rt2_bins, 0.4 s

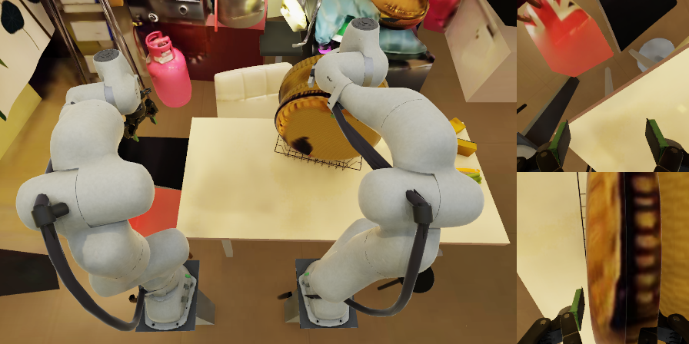R 524 -312 353, 4 -1 -100, 97 -26 4, 58. L 490 372 269, 0 0 -100, 81 -58 0, 87. Camera -191 -16 1193, 48 -2 -88, -2 -100 2

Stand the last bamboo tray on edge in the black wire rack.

0 128 128 144 128 128 128 87 128 128 128 128 128 128 1
